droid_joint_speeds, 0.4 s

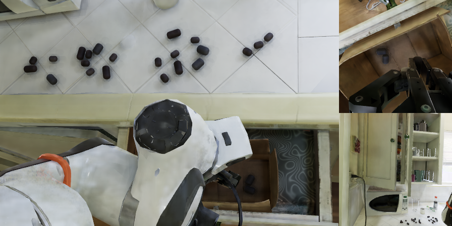R joints -12 13 -20 -151 16 164 4, 347 -244 -71, 0 0 -100, 78 62 0, 14. Camera 174 -311 711, 38 11 -92, -35 -90 -26

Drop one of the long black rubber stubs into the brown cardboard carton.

[0.00, 0.00, 0.00, 0.00, 0.00, 0.00, -0.01, 0.63]
